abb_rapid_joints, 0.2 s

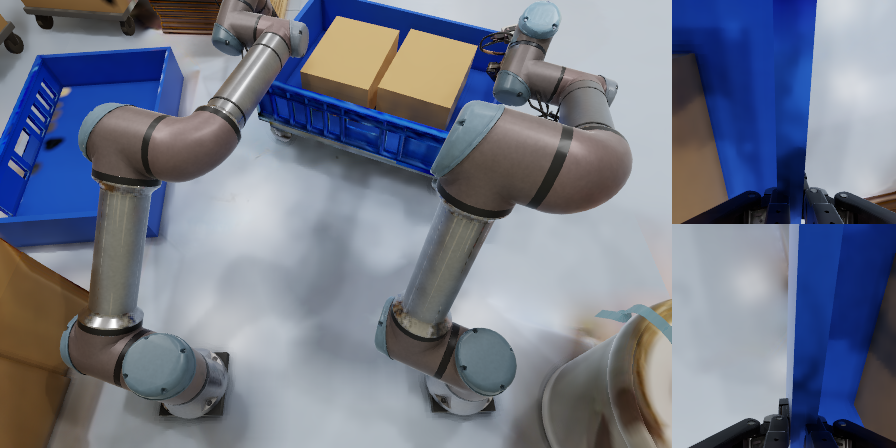R joints 64 -66 89 -138 -89 -1, 724 -500 222, 40 -17 -90, 41 91 1, 9. L joints 71 -40 46 -120 -92 6, 909 128 222, 39 -18 -90, 42 91 0, 10. Camera -150 -43 1012, 49 1 -87, -1 -100 -2
T_ROB_R: MoveAbsJ [64.2,-66.5,88.9,-137.7,-88.6,-0.8], vmax, fine, tool0;
T_ROB_R: g_MoveTo 9.5;
T_ROB_L: MoveAbsJ [71.1,-40.5,45.5,-120.0,-92.3,6.3], vmax, fine, tool0;
T_ROB_L: g_MoveTo 9.7;

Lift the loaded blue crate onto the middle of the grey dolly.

T_ROB_R: MoveAbsJ [63.1,-69.5,93.0,-138.7,-89.6,0.3], vmax, fine, tool0;
T_ROB_R: g_MoveTo 0.0;
T_ROB_L: MoveAbsJ [70.8,-40.9,46.0,-120.4,-93.1,7.3], vmax, fine, tool0;
T_ROB_L: g_MoveTo 0.0;
